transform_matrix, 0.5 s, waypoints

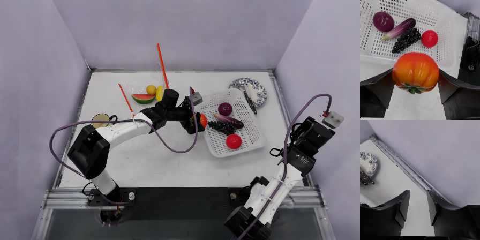R 189 -492 246, 66 -66 -35, -71 -71 0, 34. L 281 -75 183, 20 -89 -41, -91 -33 26, 79. Camera -170 2 944, 52 1 -86, 0 -100 -1
right matrix: 0.247 -0.705 0.664 0.189 -0.249 -0.709 -0.660 -0.492 0.936 -0.002 -0.351 0.246; gripper: 0.034
left matrix: 0.366 -0.909 0.201 0.281 -0.320 -0.326 -0.890 -0.075 0.874 0.261 -0.410 0.183; gripper: 0.079

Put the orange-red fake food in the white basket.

right matrix: 0.246 -0.705 0.665 0.189 -0.247 -0.709 -0.660 -0.492 0.937 -0.002 -0.349 0.246
left matrix: 0.332 -0.923 0.192 0.288 -0.417 -0.327 -0.848 -0.248 0.846 0.202 -0.493 0.149; gripper: 0.038
